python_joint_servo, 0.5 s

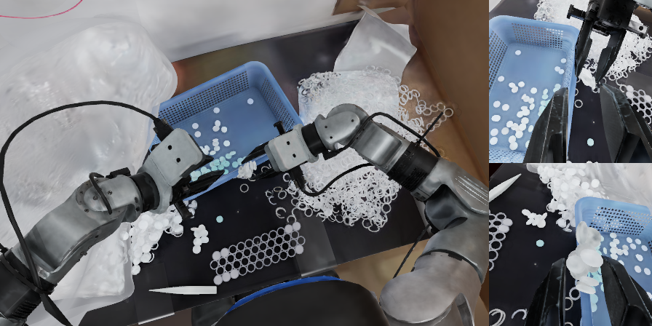R joints -42 -52 41 0 30 -3 60, 257 -28 116, -5 87 -49, 96 18 23, 24. L joints -92 85 -81 -31 -90 27 -20, 256 32 187, 24 -79 -57, -94 -34 7, 21. Camera 104 24 705, 27 -7 -96, -26 -97 0
right.servo_j([-0.733, -0.914, 0.724, -0.005, 0.528, -0.060, 1.049])
right.gripper.move(0.024)
left.servo_j([-1.609, 1.490, -1.421, -0.538, -1.566, 0.468, -0.352])
left.gripper.move(0.021)

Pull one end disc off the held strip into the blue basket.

right.servo_j([-0.636, -0.830, 0.659, 0.141, 0.631, -0.223, 1.071])
right.gripper.move(0.000)
left.servo_j([-1.586, 1.418, -1.433, -0.527, -1.566, 0.448, -0.282])
left.gripper.move(0.020)
